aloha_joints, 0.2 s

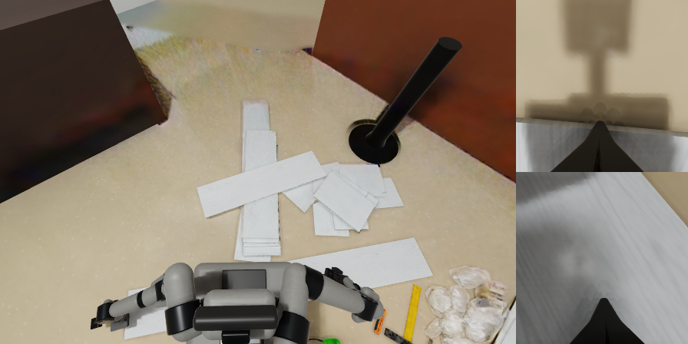R joints 13 75 -39 -57 19 -59 -33, 137 -407 28, 27 64 -72, 92 -38 1, 0. L joints -3 15 109 -63 -13 69 -9, -24 579 20, -4 16 -99, 97 24 0, 0. Camera 34 -36 1331, 49 -3 -87, -2 -100 2
[-0.057, 0.269, 1.896, -1.103, -0.220, 1.199, -0.153, 0.00, 0.235, 1.301, -0.685, -0.999, 0.329, -1.035, -0.582, 0.00]

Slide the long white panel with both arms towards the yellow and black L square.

[-0.054, 0.298, 1.896, -1.056, -0.199, 1.140, -0.137, 0.00, 0.241, 1.273, -0.664, -0.978, 0.322, -1.048, -0.611, 0.00]
